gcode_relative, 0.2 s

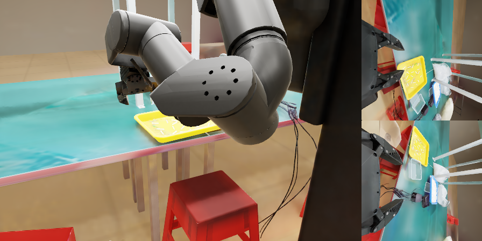R 263 -320 213, 77 25 -58, 29 -96 -4, 108. L 290 329 192, 74 -25 -62, -24 -96 10, 71. Camera -486 532 448, 85 -37 -38, -40 -92 0

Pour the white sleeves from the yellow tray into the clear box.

T2 G91 G1 X39.8 Y3.0 Z-22.8 A-5.7 B5.0 C0.4 S44.0
